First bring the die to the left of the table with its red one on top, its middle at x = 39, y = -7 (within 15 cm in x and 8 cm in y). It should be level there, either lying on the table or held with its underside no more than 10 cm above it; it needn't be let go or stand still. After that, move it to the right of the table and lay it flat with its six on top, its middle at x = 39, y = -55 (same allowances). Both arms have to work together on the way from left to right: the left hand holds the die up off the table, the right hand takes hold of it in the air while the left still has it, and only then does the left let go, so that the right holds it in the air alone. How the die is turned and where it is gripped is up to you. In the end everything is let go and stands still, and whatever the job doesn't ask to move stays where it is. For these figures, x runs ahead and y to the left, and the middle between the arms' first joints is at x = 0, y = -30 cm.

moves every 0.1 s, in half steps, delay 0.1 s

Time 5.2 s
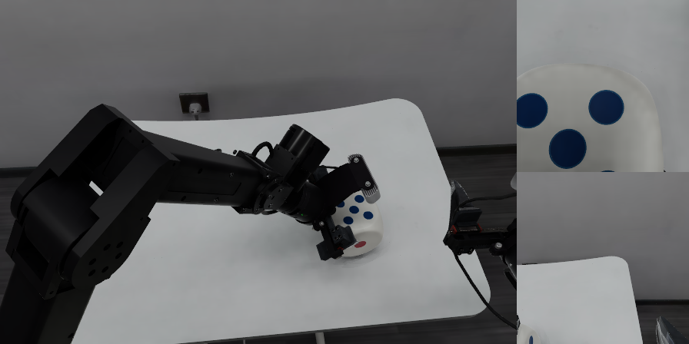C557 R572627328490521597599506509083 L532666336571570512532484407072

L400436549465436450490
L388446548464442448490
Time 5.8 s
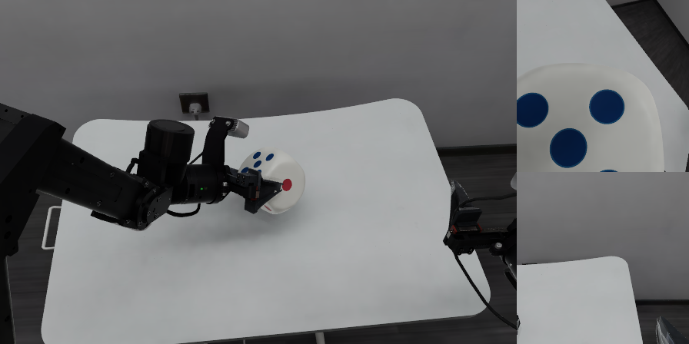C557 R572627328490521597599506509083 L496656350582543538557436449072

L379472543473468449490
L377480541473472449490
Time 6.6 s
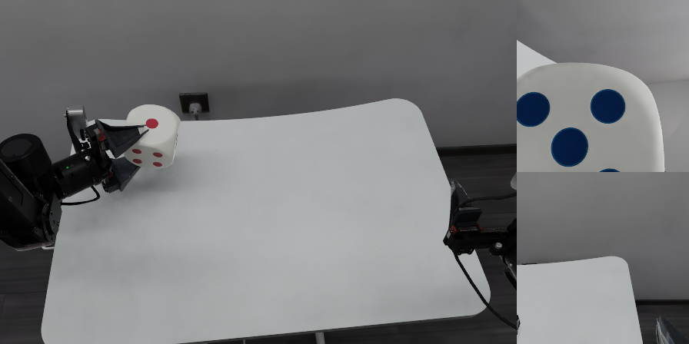C557 R572627328490521597599506509083 L448652368578506562511401497072

L465490508485496474490
L490492501493500487490
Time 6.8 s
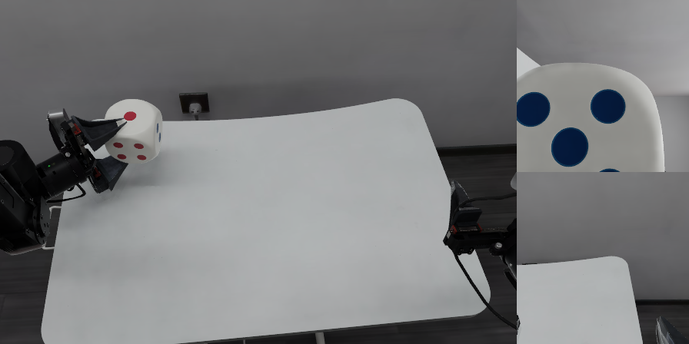C557 R572627328490521597599506509083 L444651369577503563502400502072

L496496500
hold
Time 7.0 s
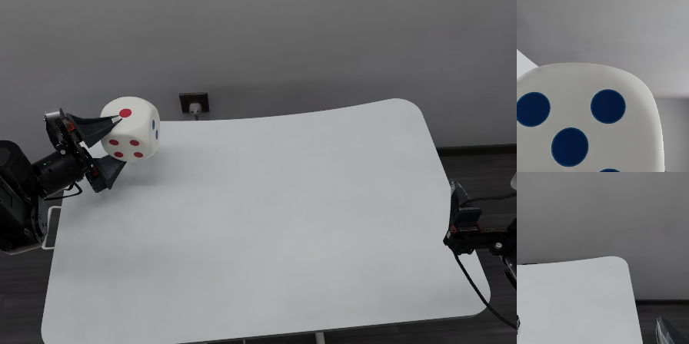C557 R572627328490521597599506509083 L443651369577502563499400504072

hold
hold
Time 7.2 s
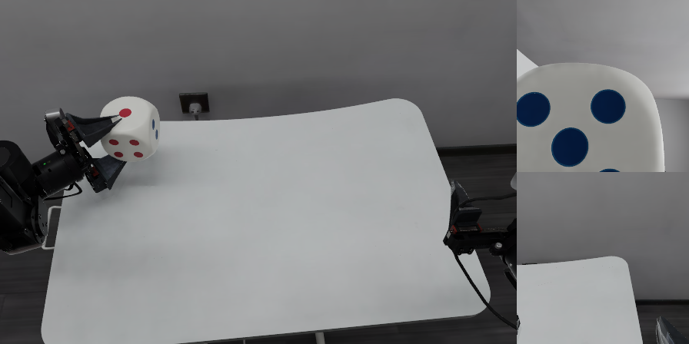C557 R572627328490521597599506509083 L443651369577502563499400504072

R496500502499496494500 L508500497492502497490
R492502503498490486500 L515500496483504492490
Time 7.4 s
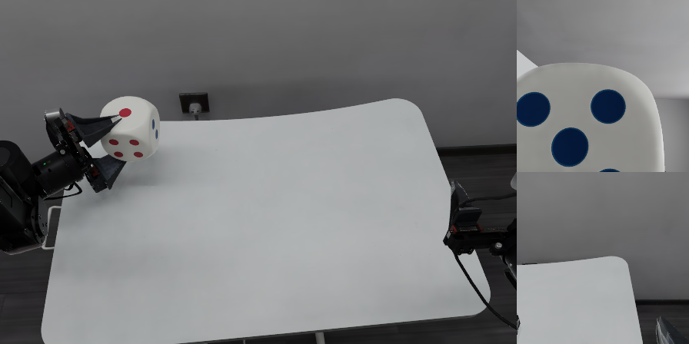C557 R572627328490523597599505509083 L443651369577502563499400505072

R477498508497476470500 L539496490456510481490
R467494510497464455500 L560492486437516473490
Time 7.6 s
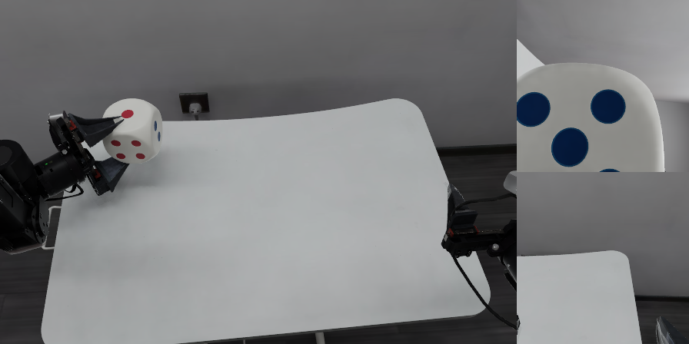C557 R570629328487527595599497514083 L446651368579505561494402516072

R452492515500454446500 L585492479419518467490
R442494518503448440500 L597496475409516468490
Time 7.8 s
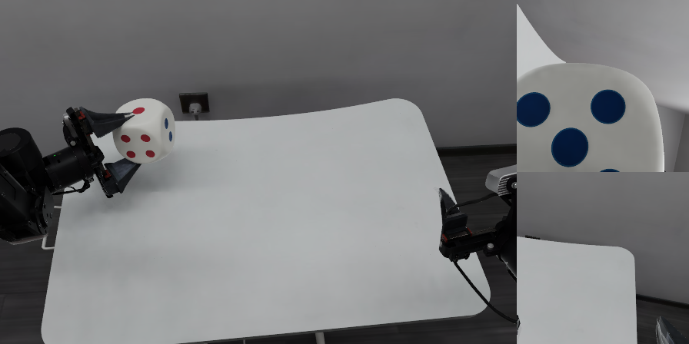C557 R567630330479533592594482528083 L454650367583510554486409539072

R433494521507442440500 L606496471405514471490
R429492522509440441500 L608496474402512477490
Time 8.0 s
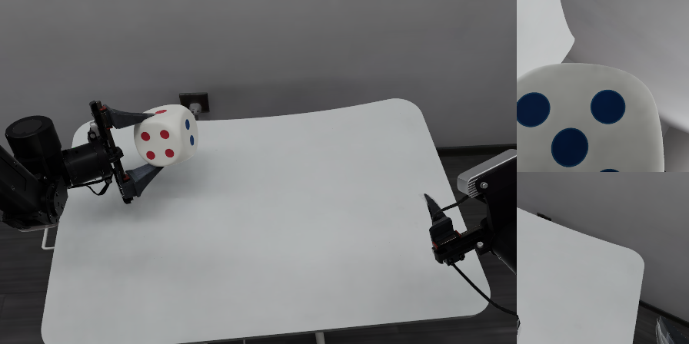C557 R561631331469539587583466545083 L465649364588517545481426565072

R423494524514438443500 L610496472401510483490
R421496525516436447500 L612496470401510487490
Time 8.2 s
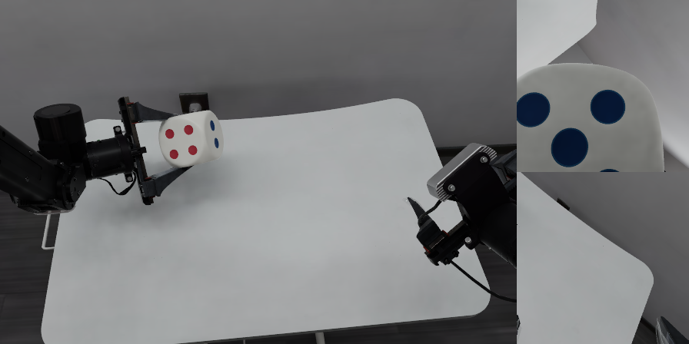C557 R555631333462543582570455556083 L473649362590522538480443580072

R419498525517436452500 L612496468400508491490
R417496525521434454500 L610496466398508497490
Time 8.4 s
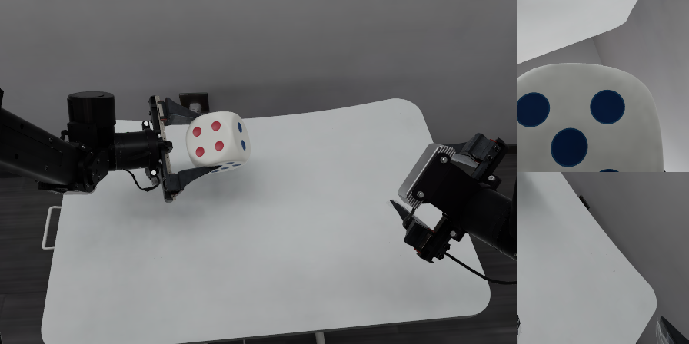C557 R546632336452549572542440568083 L487648359592530524482478596072

R421500525525432458500 L604494467397506503490
R423504524524430462500 L598496467398504509490
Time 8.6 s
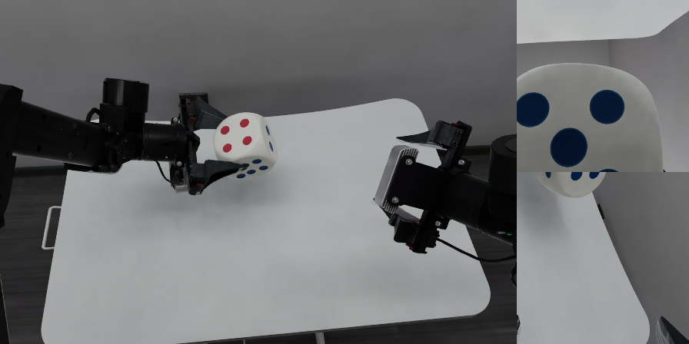C557 R541633337446552566524434571083 L495647357593534515485499599072

R432506519526432469500 L578506466404502516490
R442506516525436473500 L564506467410504516490
